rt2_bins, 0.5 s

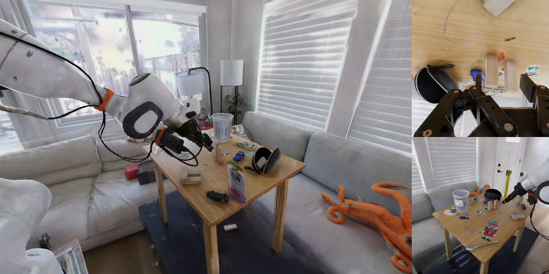R 556 -8 101, 62 -9 -78, 6 100 -6, 58. Camera 124 -454 402, 64 66 -39, 71 -71 -2

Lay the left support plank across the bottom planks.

0 139 127 130 133 112 108 88
